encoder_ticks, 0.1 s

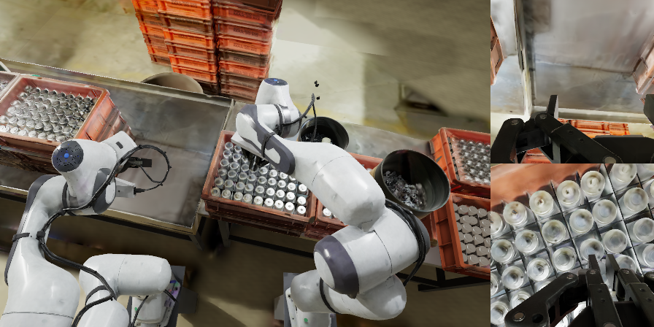R joints 13 -6 12 -119 15 99 48, 393 -53 324, -30 13 -95, 48 88 -3, 14. L joints 1 -62 8 -161 4 126 4, 347 352 388, 46 -1 -89, 1 100 -1, 88. Camera -84 -37 1192, 49 1 -87, 6 -100 1
2191,1975,2184,699,2223,3176,2597,14,2063,1338,2137,220,2099,3476,2097,88

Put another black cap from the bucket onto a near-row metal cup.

2216,2012,2202,721,2270,3153,2533,0,2063,1338,2137,220,2099,3476,2097,88
